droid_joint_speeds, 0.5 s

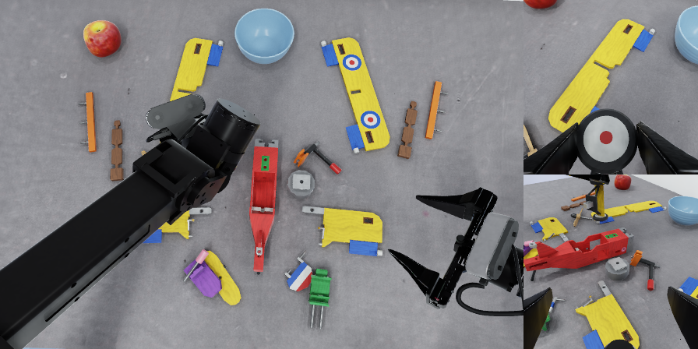R joints -17 66 37 -26 -64 -55, 275 -226 165, 50 78 -38, 84 -53 0, 92. L joints -36 111 87 -32 -37 -46, 446 101 137, 70 21 -68, 34 -94 6, 44. Camera 145 -8 766, 32 0 -95, 1 -100 0

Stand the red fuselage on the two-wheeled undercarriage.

[0.61, -0.25, -0.08, 0.52, 0.78, 1.06, 0.00, 0.29, 0.08, 0.41, -0.58, 0.75, -0.65, 0.66]
